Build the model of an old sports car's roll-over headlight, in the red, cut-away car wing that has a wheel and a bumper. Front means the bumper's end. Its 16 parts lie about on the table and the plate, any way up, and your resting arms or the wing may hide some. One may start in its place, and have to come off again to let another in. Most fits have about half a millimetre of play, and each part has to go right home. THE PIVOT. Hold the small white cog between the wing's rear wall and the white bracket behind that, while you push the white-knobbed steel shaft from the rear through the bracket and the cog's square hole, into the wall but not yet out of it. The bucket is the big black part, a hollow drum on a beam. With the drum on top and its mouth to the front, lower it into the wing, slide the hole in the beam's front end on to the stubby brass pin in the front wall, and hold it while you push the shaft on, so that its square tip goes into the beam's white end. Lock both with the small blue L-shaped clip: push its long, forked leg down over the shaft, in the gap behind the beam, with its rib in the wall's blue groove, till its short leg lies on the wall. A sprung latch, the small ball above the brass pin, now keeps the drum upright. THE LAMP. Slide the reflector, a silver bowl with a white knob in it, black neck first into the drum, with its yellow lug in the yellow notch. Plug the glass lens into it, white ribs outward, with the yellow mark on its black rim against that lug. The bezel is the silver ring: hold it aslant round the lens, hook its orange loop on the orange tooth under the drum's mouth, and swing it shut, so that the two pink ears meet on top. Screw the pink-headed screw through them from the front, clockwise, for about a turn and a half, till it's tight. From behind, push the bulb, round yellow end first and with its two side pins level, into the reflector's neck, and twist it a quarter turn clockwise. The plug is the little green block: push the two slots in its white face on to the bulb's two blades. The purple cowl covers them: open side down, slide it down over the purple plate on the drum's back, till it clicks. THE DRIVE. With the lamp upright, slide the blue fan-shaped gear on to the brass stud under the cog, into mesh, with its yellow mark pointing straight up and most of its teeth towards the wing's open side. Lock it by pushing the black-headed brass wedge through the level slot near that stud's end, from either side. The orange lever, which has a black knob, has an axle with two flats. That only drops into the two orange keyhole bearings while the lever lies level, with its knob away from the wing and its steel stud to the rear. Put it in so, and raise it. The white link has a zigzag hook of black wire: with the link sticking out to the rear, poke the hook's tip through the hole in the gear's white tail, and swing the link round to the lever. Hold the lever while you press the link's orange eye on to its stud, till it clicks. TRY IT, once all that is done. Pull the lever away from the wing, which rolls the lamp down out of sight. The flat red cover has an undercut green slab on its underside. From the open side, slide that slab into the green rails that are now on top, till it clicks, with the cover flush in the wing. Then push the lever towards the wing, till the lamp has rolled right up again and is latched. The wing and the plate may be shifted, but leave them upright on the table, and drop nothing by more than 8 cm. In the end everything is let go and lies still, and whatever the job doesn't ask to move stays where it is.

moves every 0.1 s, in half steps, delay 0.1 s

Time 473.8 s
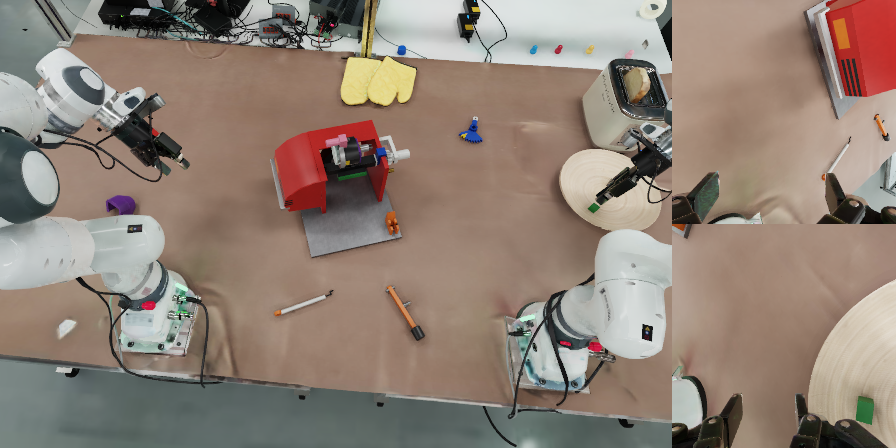C564 R695743390450582473554554564044e691617317 L409723399554579471577439480085e391608318

R566508480517514486500 L420524481495514514500
R577510481521516484500 L406530481496516518500
R564508478515512485500 L424526487495514513500
R566508476515512485500 L423528489497514514500
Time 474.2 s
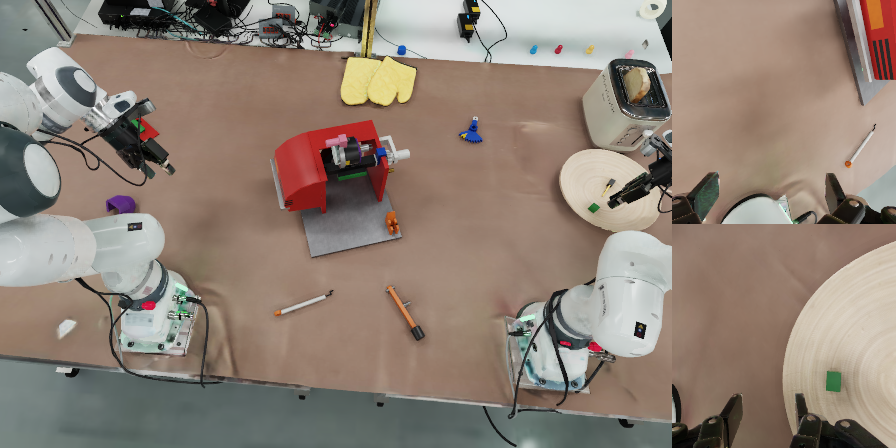C564 R706746388452587488562544565044e687615314 L396726397545583468581447477085e391608320

R568508480517512484500 L417532488497516516500
R575510483523514484500 L406536487496516520500
R561506482517510486500 L424528487497514514500
R552506481513510489500 L422528487496514516500
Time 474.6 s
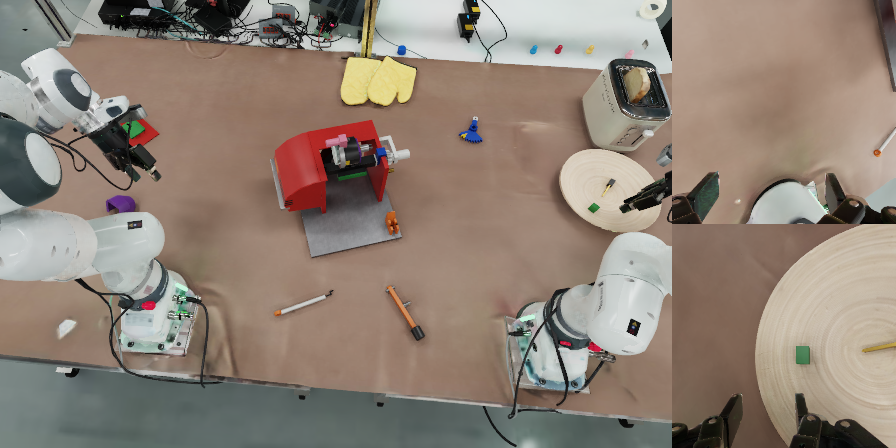C564 R714747387455589500568534565044e685614312 L387730396537587466584453473085e391608322

R545504486511508489500 L417532488496516518500
R545504490511508487500 L406536487496516522500
R535500491507506489500 L426528487497514516500
R521498490503502492500 L424532487496516516500
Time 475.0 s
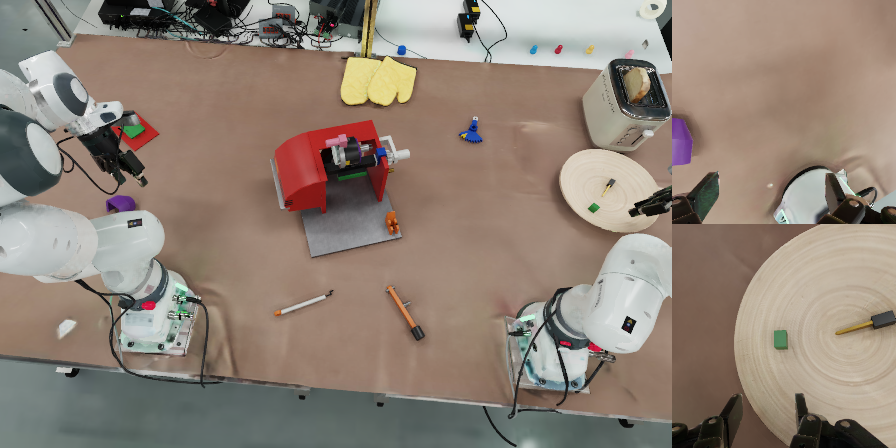C564 R721749385459591510573526563044e684613310 L376734396526590464587462468085e390607325

R511496493499500494500 L418536484496518520500
R506494495497500494500 L406542483496520524500
R506494495497500494500 L430534482496514518500
R506494495495498494500 L432538480496516520500
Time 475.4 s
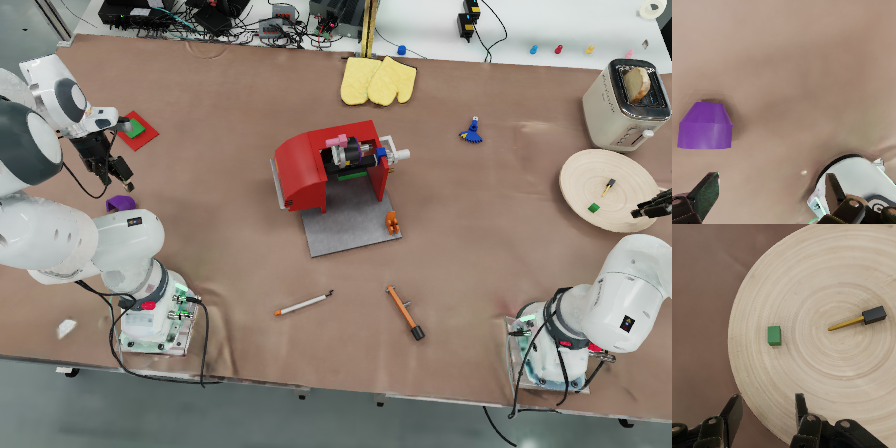C564 R722749385460591512574524563044e684613309 L363739395512592463588473462085e390607328

R507494493495498494500 L432540478494518525500
R507494491495498494500 L432542478494520527500
R507494491495498494500 L450534481494514521500
R507494491495498494500 L460532482496512520500
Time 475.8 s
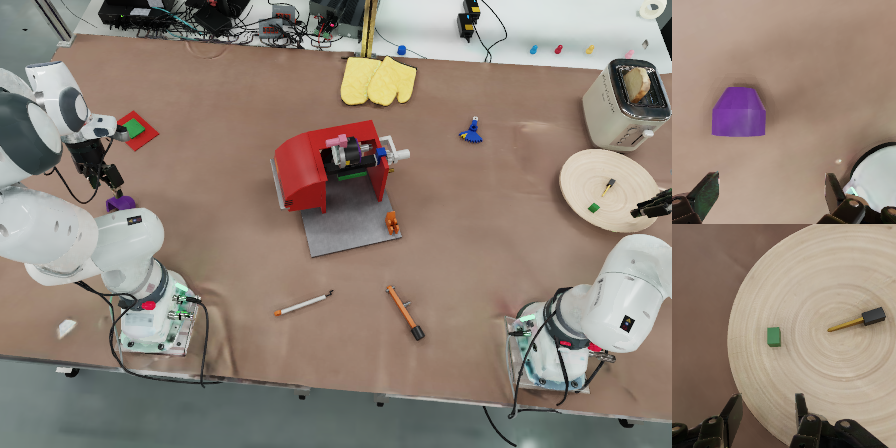C564 R722749385460591512574524563044e684613309 L354744394499593463587482455085e389607332

R507494493495498494500 L462528483496512520500
R507494493495498494500 L464526483496512520500
R505494493 L468524483496510518500
R504494496 L474522482496508516500
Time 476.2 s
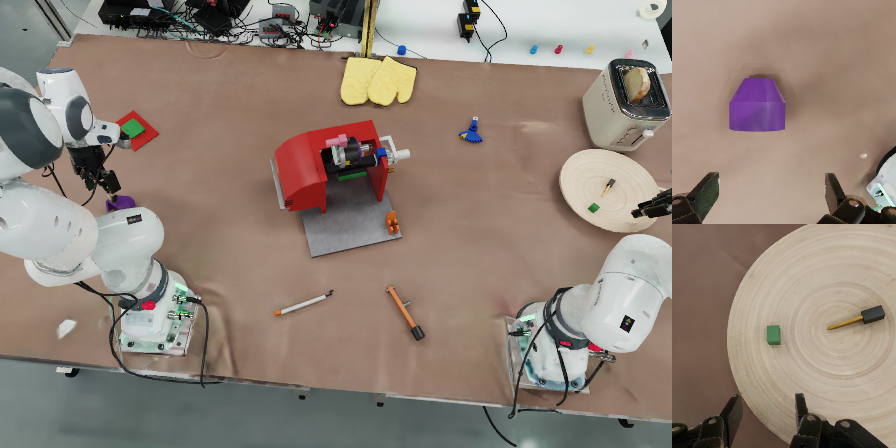C564 R723749385461591512574524563044e683613310 L349746394490592463586489450085e388607334

R502496496 L476522482495506514500
R502496496 L482518484495504513500
R502496496 L485518485495506514500
R502496496 L485520485496510516500
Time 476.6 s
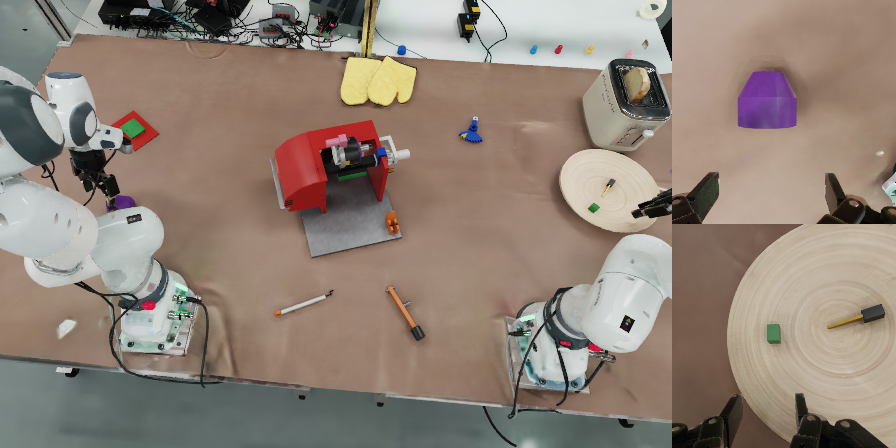C564 R723749385461591511574524563044e683613310 L347748394484591463585494448085e388607335

R504496498 L485522485496512518500
R504496496 L491520485495508514500
R502496498 L493516485497504510500
R502496498 L493510485497502506500
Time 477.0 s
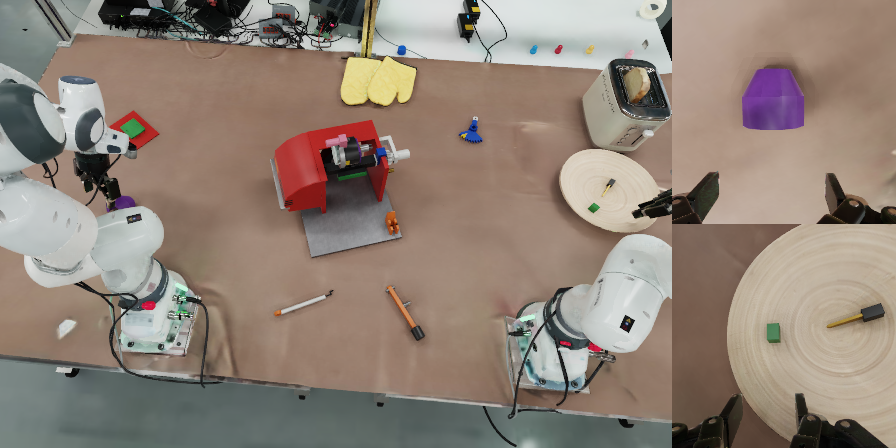C564 R723749385462592511574523563044e682613311 L346750393476590463583499444085e388607336

L491508487
L493506487
L493506487
L493506487
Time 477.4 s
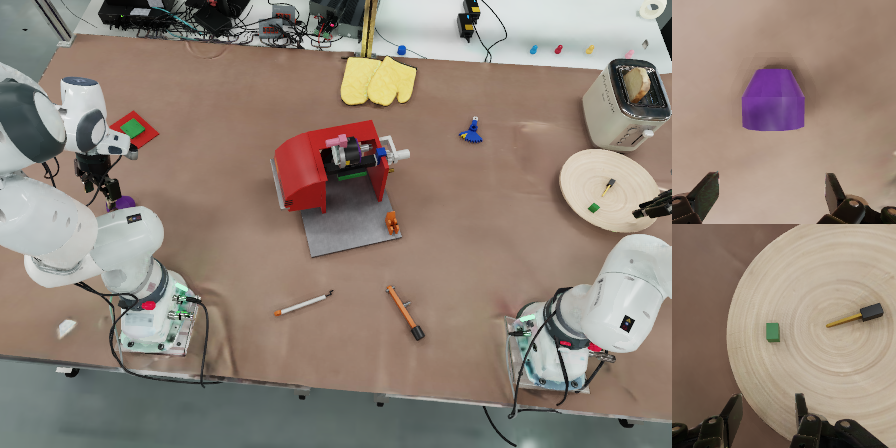C564 R724749385462592511574523563044e682612311 L345750393476590463583499444085e388607337

L493506487
R496500500 L493506487
R496500500 L495506486
L497506490
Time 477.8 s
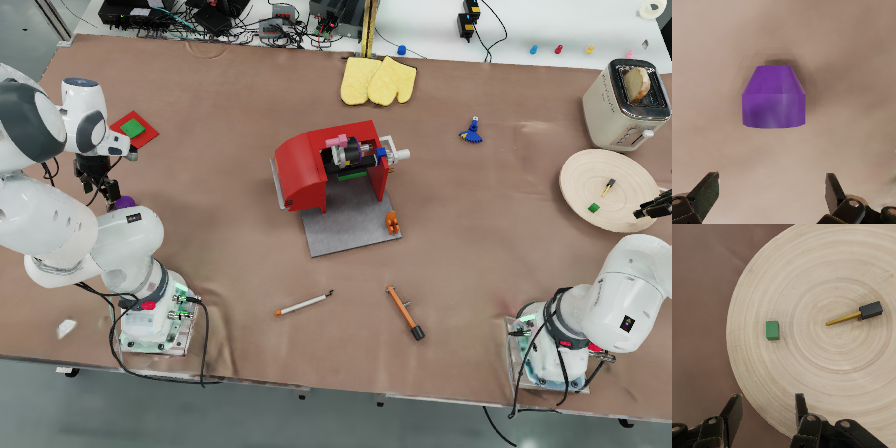C564 R724749384463592510574523563044e681612312 L345751393475589463582500443085e389607337

L500504496
hold
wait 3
R509494513502494500500 L502510504
R518486524502488498500 L505520510
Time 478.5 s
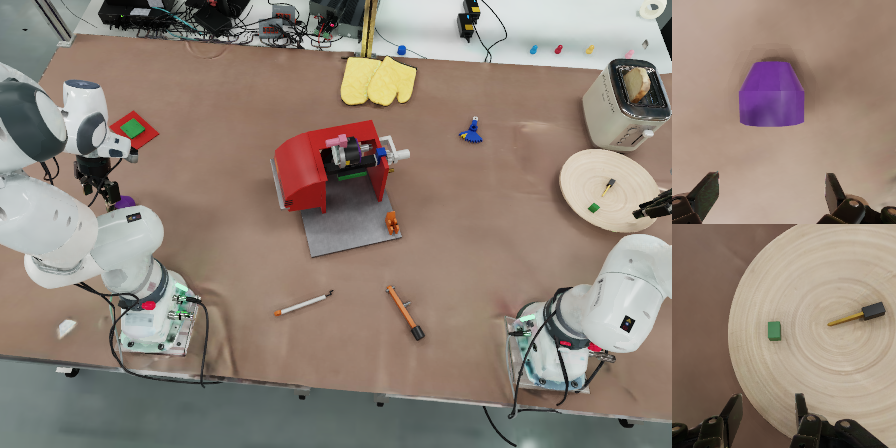C564 R723749384462592510574523563044e681612312 L345751392474589462582500443085e388607338

R530480543501476494500 L510538517500502502500
R540476559503466490500 L512552523
R541482569505458487500 L517568529
R537490575507452489500 L517578533498500502500
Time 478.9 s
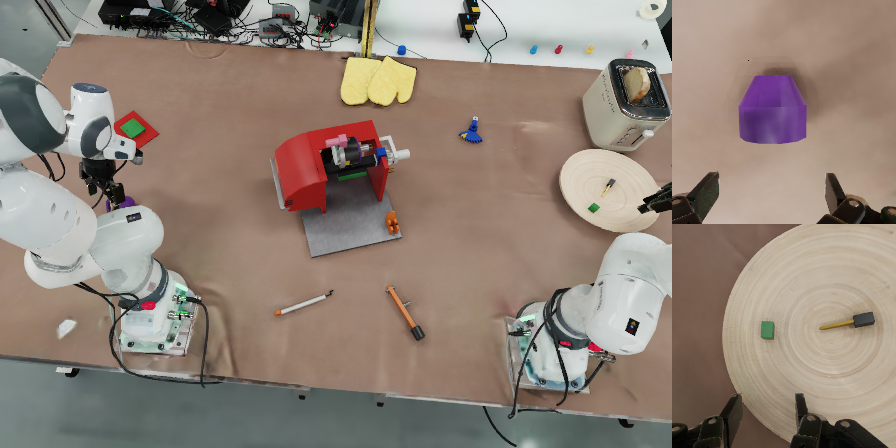C564 R728745390468595504566519573044e682613314 L346757394472589464582502442085e386608344

R529502572507450491500 L515572535
R524512568509448493500 L511564535
R518520561509448493500 L505542530
R513524555509448493500 L498520522
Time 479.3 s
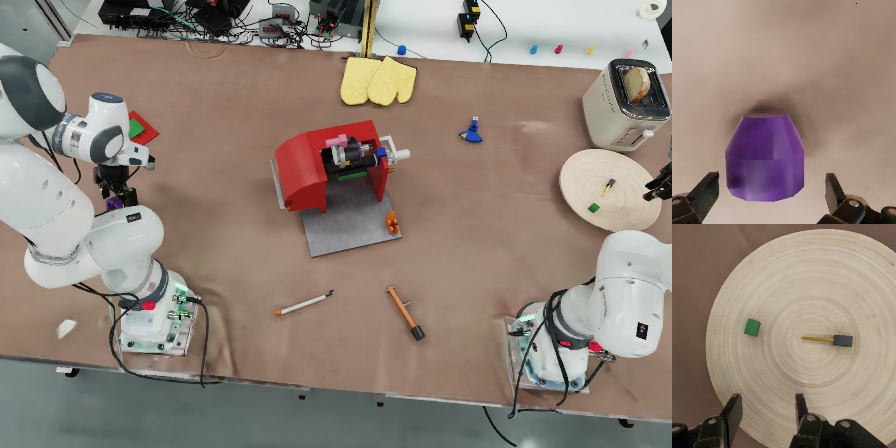C564 R730744397476597498549514586044e686615316 L349766397472589464582502442085e382610354

R507528550509448493500 L496504516
R504528546509448491500 L495494513
R498528542511446491500 L495492509
R494528543511446489500 L497492506
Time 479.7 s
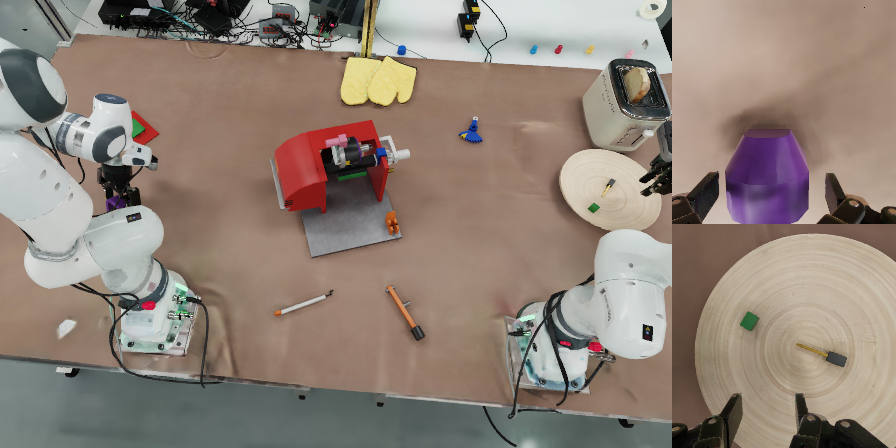C564 R730745402482598493525511596044e690617318 L349769399473589463582501443085e380611359

R485528538513446489500e522512504 L496492504
R475530534513446489500 L496492504
R464532525513446489500 L496494504
R459530518511446487500 L496494502
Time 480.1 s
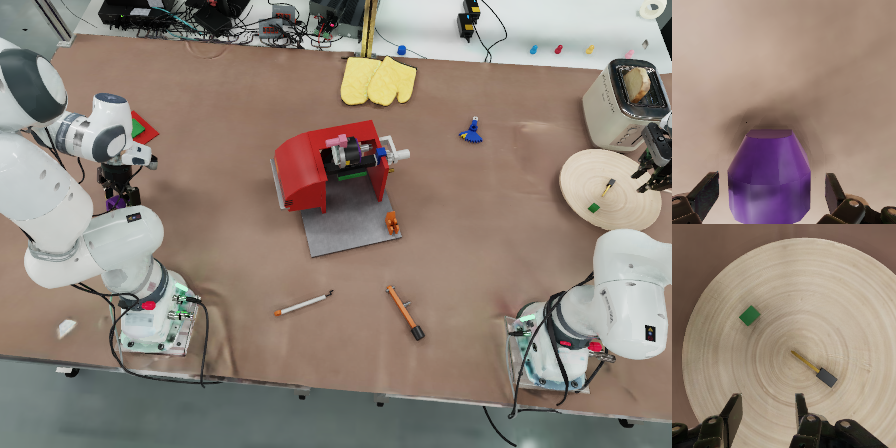C564 R728747406490599493499507600044e690617319 L349769399473589463582501443085e380611359

R453528508511446487500 L496494502
R452526498511446485500 L498494502
R448526485512446483500 L498494502
R449526471512446481500 L498494502
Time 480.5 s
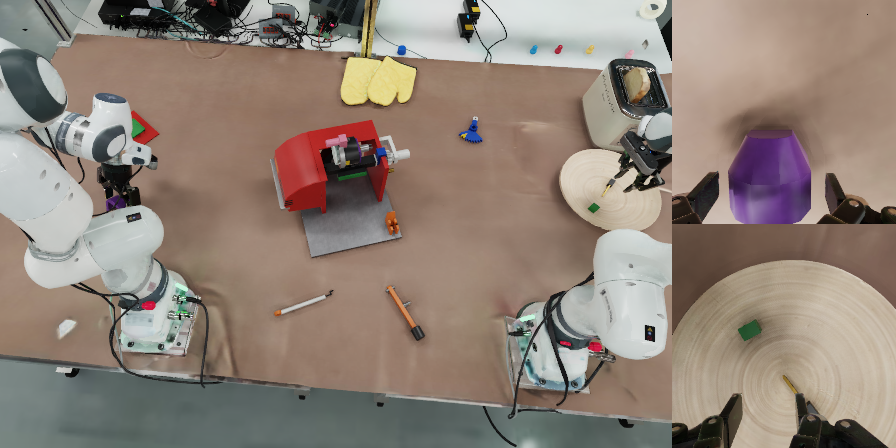C564 R719752408496600496469503595044e687616319 L349769399472589463582502443085e380611359

R452526460510450481500 L498494502
R460526458508458483500 L498494502
R471522465509464485500 L498494502
R479516474509472487500e456484500 L498494502
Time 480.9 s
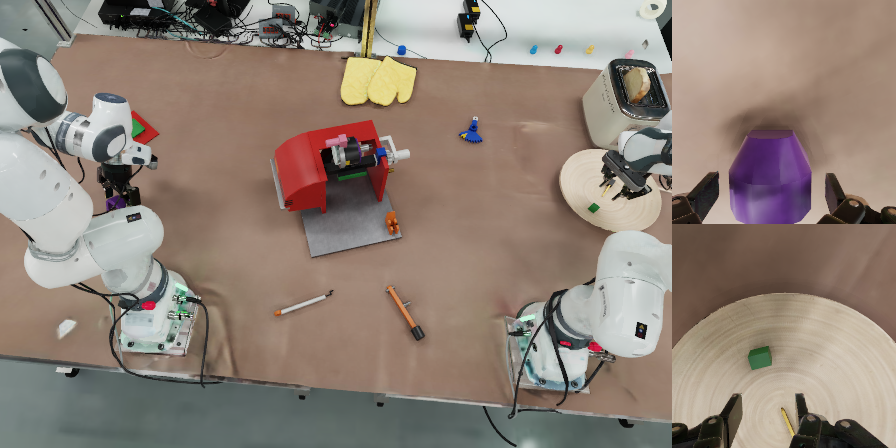C564 R711756402502600499449502586044e681613318 L349769399472589463582502443085e380611359

R484512483509476489500e466488499 L498494500
R491508489507482489500 L496494496
R491506495507484491500 L495496494
R494504499509486491500 L496496496
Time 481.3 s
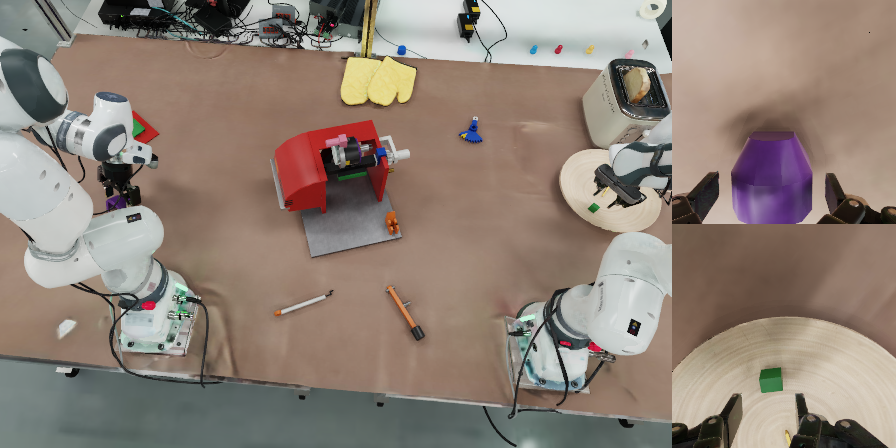C564 R708758399504600500442503582044e677611318 L349768400472589463582502442085e380611359

R494504501509486493500 L498496496
R494504499509486493500 L498496496
R494502503510488495500 L498496496
R497498508510492495500 L498496496
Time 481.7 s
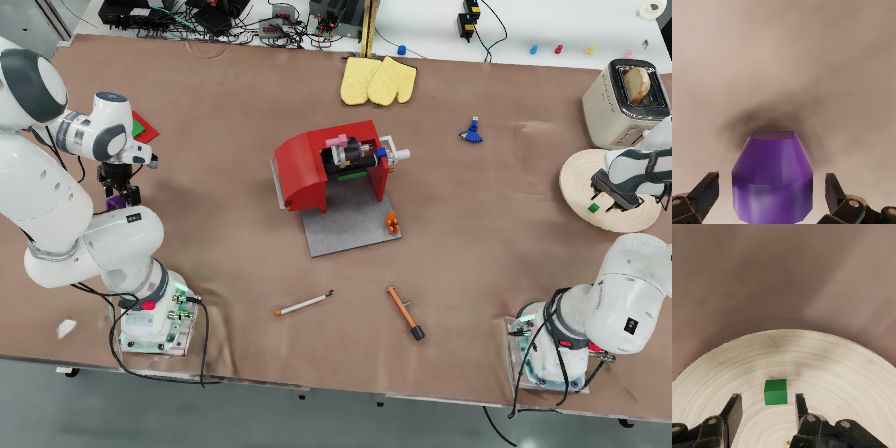C564 R706760396506600500438504578044e675611318 L349768400472589463582502443085e380611359

R501494514510494495500 L498496496
R503492516510494495500 L498496496
R504492518510494495500 L498496498
R504492518510496495500
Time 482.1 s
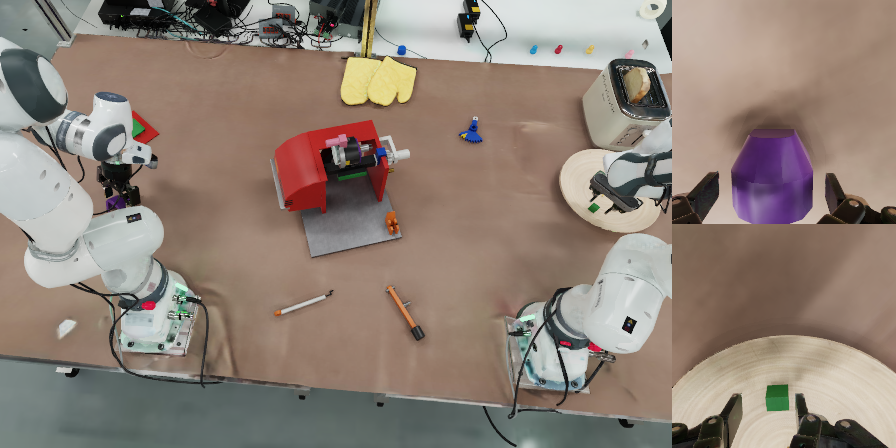C564 R706760396506600501437504578044e675611318 L349768399472588463582502443085e380611359

R504492518510496495500
R504492518508496495500
R503494516508496497500
R503494516508496497500
R503494516508496497500
R503494516508496497500
R503494516508496497500
R501494516508496497500
R501496510506498497500
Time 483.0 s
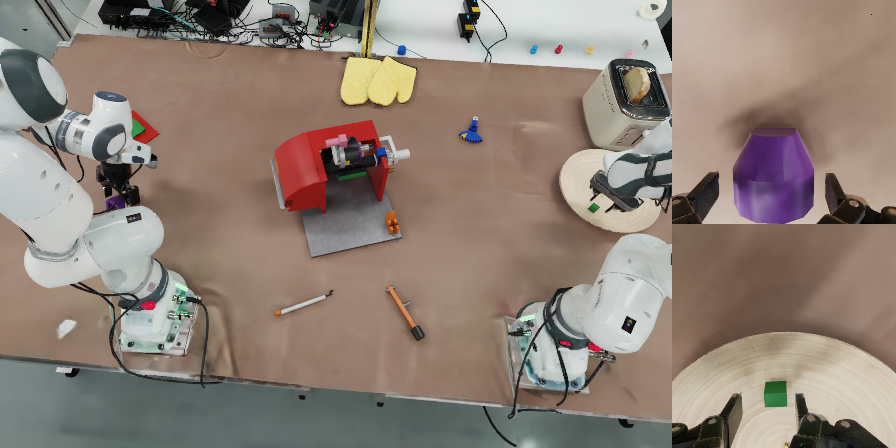C564 R706759397507600502436503577044e675611318 L349768399472588463582502443085e380611358

R499498506
R496498504
R496498504 L502502498
R496498504 L502502498
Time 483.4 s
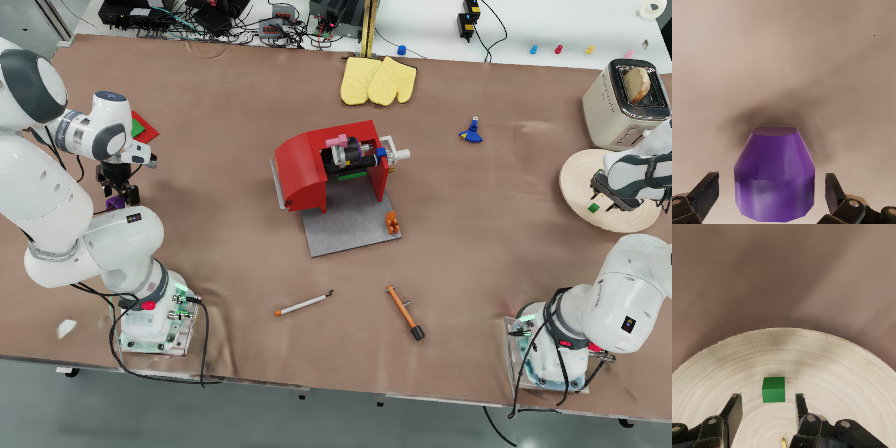C564 R707759397508600504435502576044e675611318 L348768400472588463582502443085e380611358

R498498504 L502502498
R498498504 L502502498
R498498504 L502502498
R498498504 L502502498
R498498504 L502502498
R498498502 L502502498
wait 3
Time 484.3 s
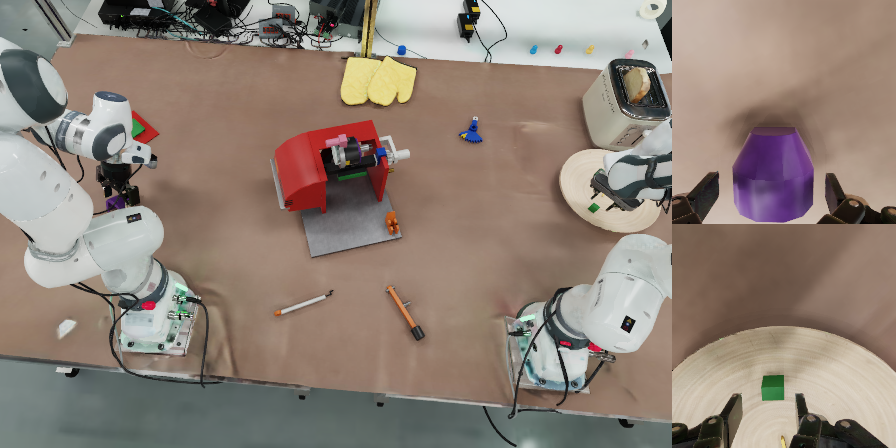C564 R707759398508600504435502576044e675611318 L349768399472588463582502443085e380611358

R496500500
R496500502
hold
hold
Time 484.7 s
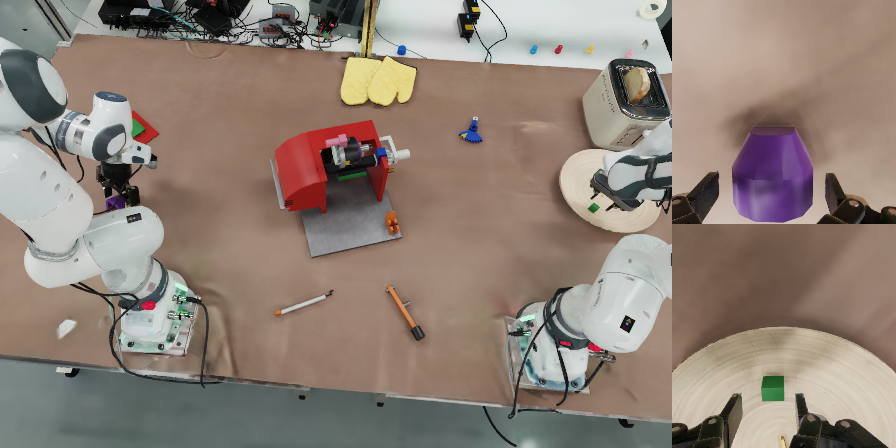C564 R707759398508600504435502576044e675611317 L349768399472588463582502443085e380611358

hold
R496500500 L500504498
R492500499502502500500 L498508496
R494500499 L495516494
R496500496 L493522493
L491530493
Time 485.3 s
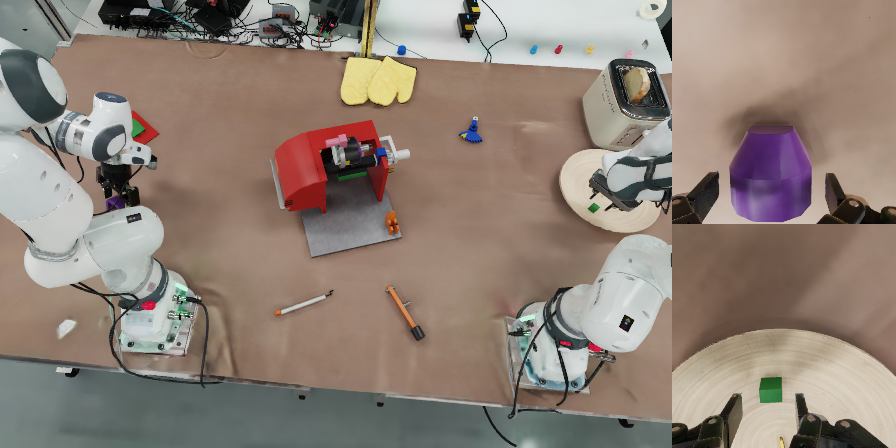C564 R706759397509600505436502577044e675611317 L348768398471588462582502442085e380611358

L491538493
R500504502 L491542495
R498508502 L493542495
R500514502 L496538498
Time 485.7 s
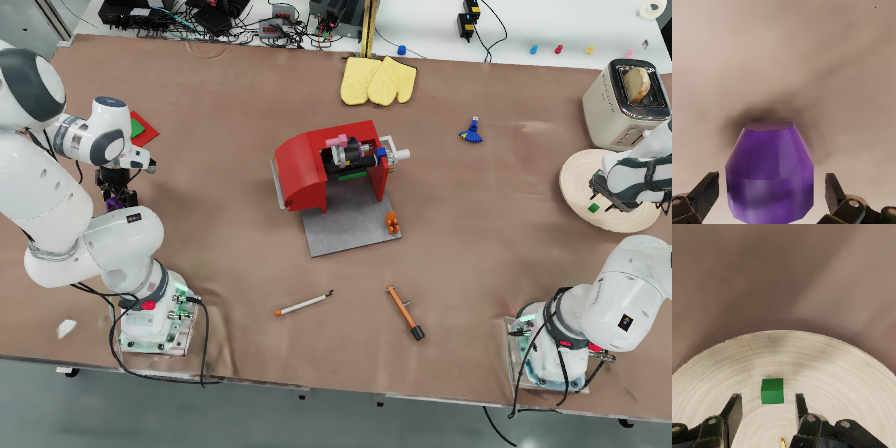C564 R706759397509599505436502577044e675611317 L347770397471588463581502441085e379611359

R500520502 L498530502
R502524502 L498526504
R504524504 L499522506
R506524503 L497520508
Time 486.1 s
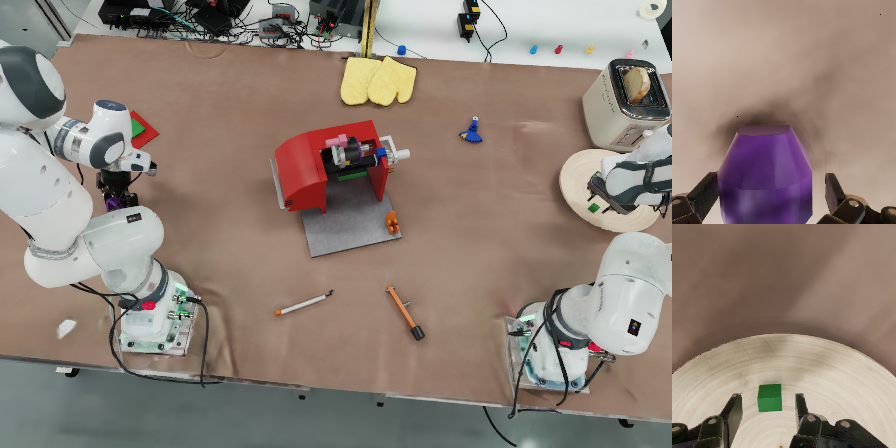C564 R705763397507600506436500577044e676611319 L347772396471588462581501441085e378612361

R509520505 L497520506
R507518507 L497520506
R505514508 L497520506
R501518508 L497520506
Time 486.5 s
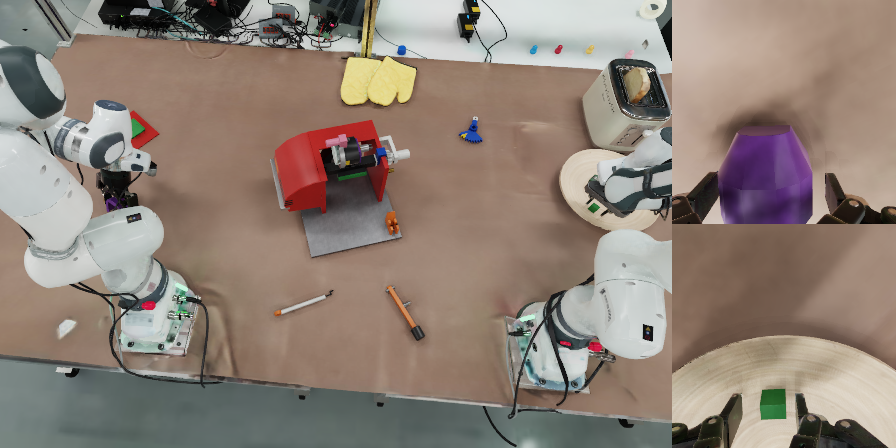C564 R706765397510599505436502577044e678612322 L347772396471588462581501441085e378612361

R499520510 L497520506
R495520511 L499518506
R493518511501500506500 L498514504
R491516511501500506500 L499508506
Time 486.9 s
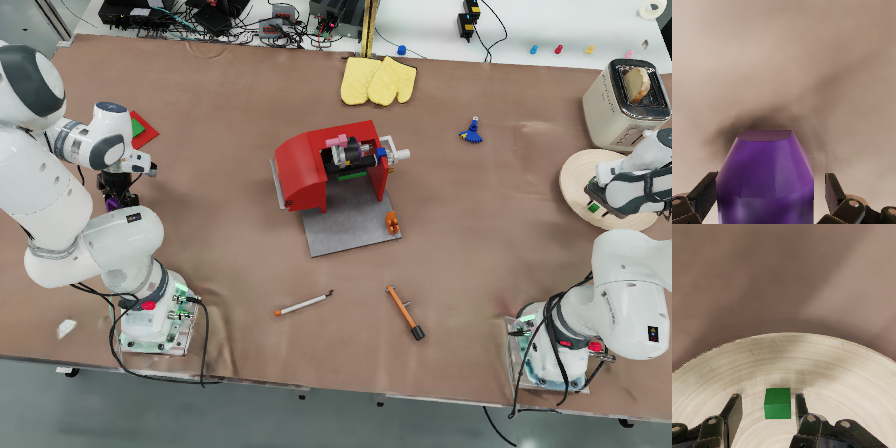C564 R708766396512599505436504577044e678613323 L347773396472588463582502442085e378613362

R491514511499500508500 L497504508
R491512511499500508500 L497500508
R491512511499500508500 L497500508
R491512509499500508500 L497500506
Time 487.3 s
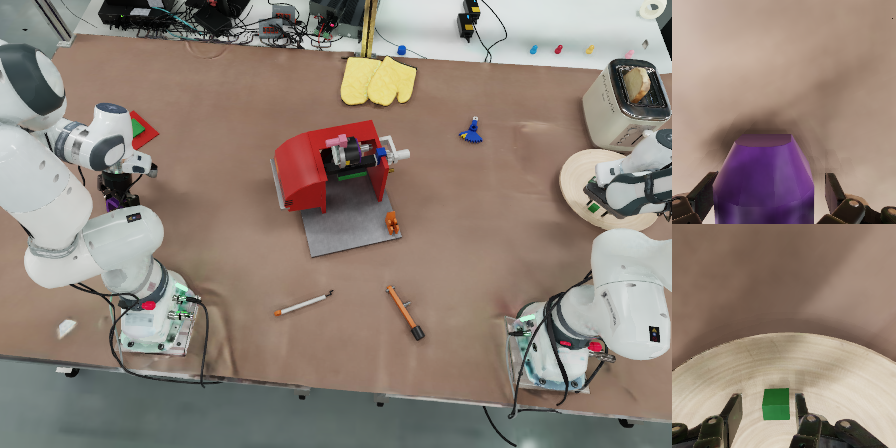C564 R708766397512599506436503577044e679613323 L347774396472588463582502443085e377613363

R491512509499500506500 L497500506
R491512507499500506500 L497500506
R491512507499500506500 L497500506
R493512507499500506500 L497500506
R493512507499500506500 L499500506
R493512507499500506500 L498500504
R493512507499500506500
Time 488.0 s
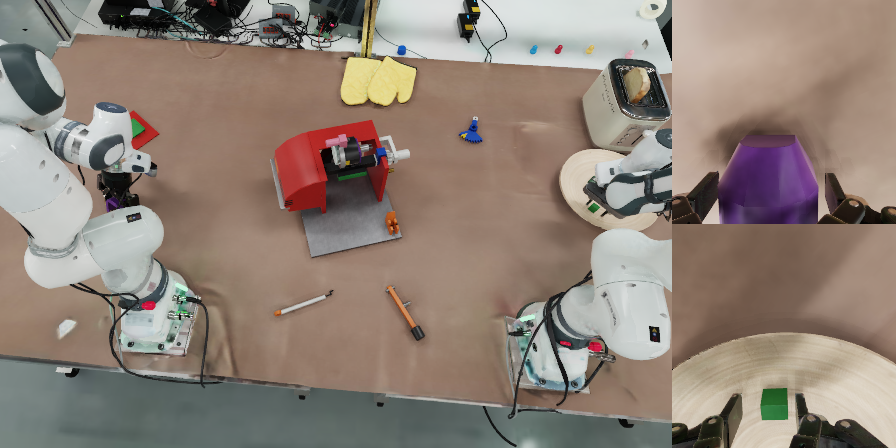C564 R707766397512599506436503577044e680613323 L347774397472589463582502443085e377613363

R493512507499500506500
R495512507499500506500
R496510504499500506500
R498506502
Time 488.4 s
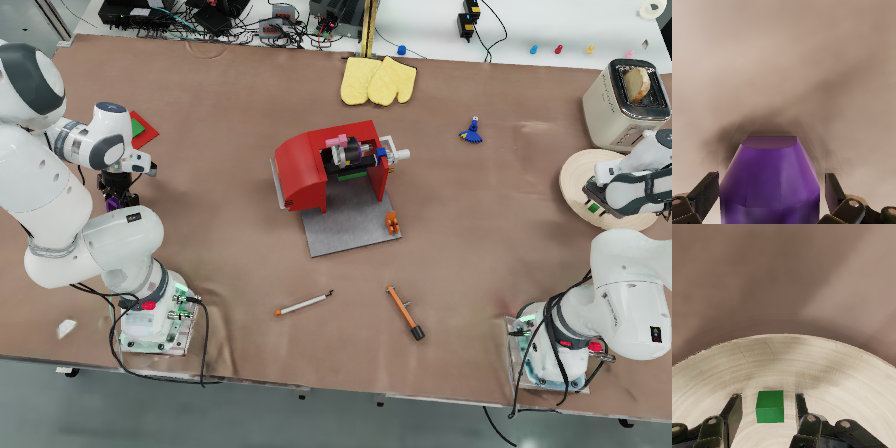C564 R707767398510599506436502577044e681614323 L347774397472589463582502443085e377613363

hold
hold
R504500496
R504500496
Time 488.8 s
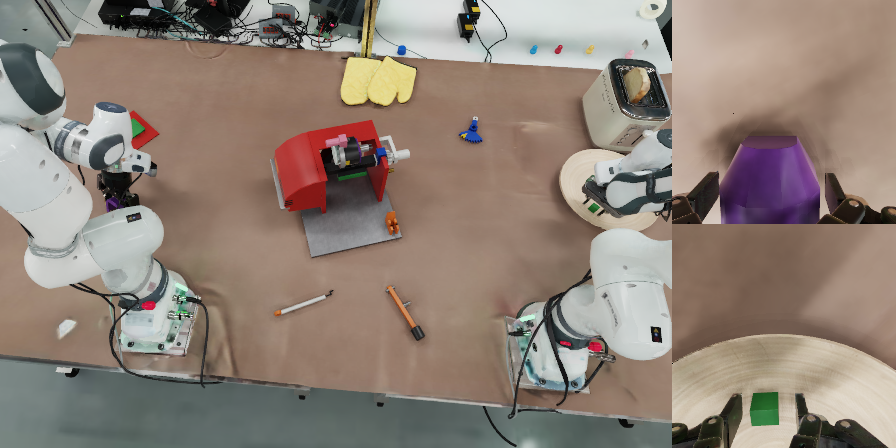C564 R706768398509599506436501577044e683614323 L347774397472589463582502443085e377613363

R502500496
hold
hold
R502500498498500500460 L500498500500500500460
R502500496498500500460 L500498500500500500460
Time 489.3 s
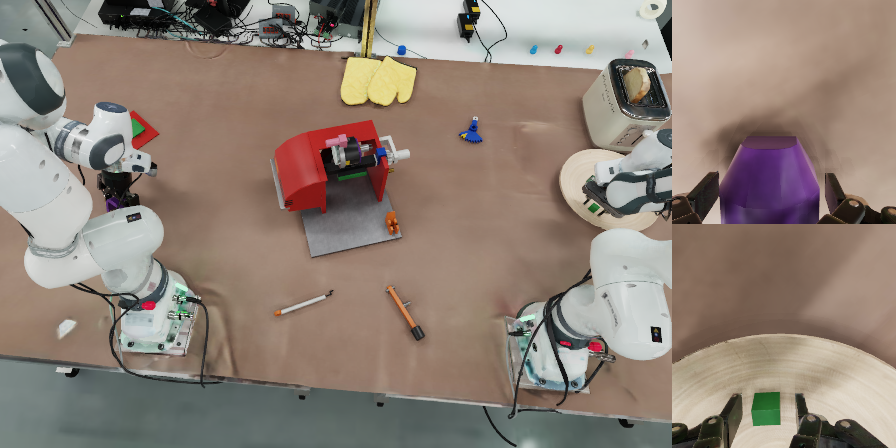C564 R706768398509599506436501577044e683614323 L347774397472589463582502443084e377613363

R502494498498500500460 L500484500500500500460
R500486498498500500471 L500470500500500500460
R500476498498500500478 L502444502500500500460
R502468496498500500478 L504418502498500500460
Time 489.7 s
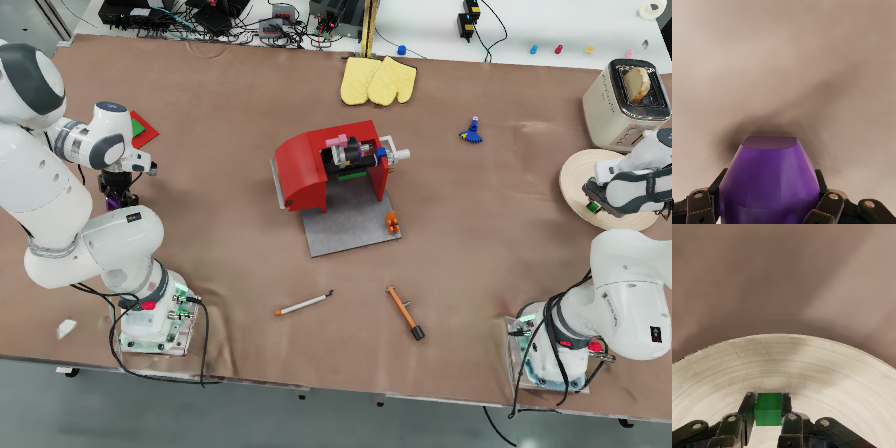C564 R706767398508600506436501577022e683614323 L347774397472589463582502443066e377613363

R507464491498498498478 L508402501500500498460
R512464483497498494490 L510396499
R516474476495498492490 L510416495
R515478468493498491490 L513442489
